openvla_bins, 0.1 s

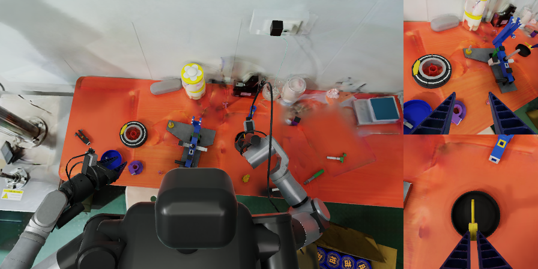R 200 37 1224, -5 -14 99, 99 -10 4, 11. L -316 100 1058, 55 -48 68, 83 36 -42, 49. Camera 1244, 0 -31 -95

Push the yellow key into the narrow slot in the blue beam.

114 124 126 133 123 106 0 128 128 128 128 128 128 124
